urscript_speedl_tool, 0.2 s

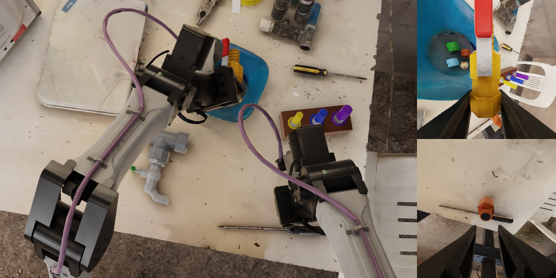R 165 887 83, -2 100 -5, 99 3 17, 36. L 45 878 306, 58 79 19, 80 -60 6, 40. Camera 990, 0 97 24, 100 0 0

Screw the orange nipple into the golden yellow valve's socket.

speedl(in_tool([0.010, -0.013, 0.001, -0.05, 0.01, -0.29]), a=5) # right
rq_move(153) # right
speedl(in_tool([0.000, 0.000, 0.000, 0.00, 0.00, 0.00]), a=5) # left
rq_move(255) # left
